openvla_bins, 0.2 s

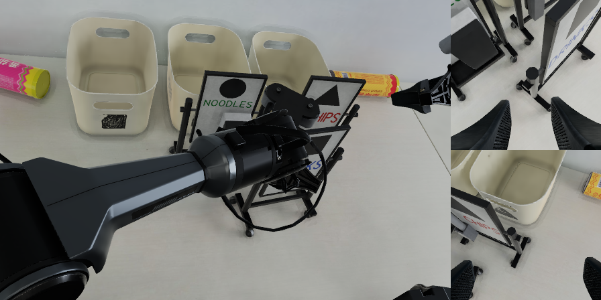R 352 -108 742, -52 -1 85, 81 -30 50, 90. L 63 24 637, 5 14 99, 87 47 -12, 32. Camera 726, 21 -61 -76

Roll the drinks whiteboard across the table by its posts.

128 128 128 127 128 129 218 128 128 128 128 128 128 77
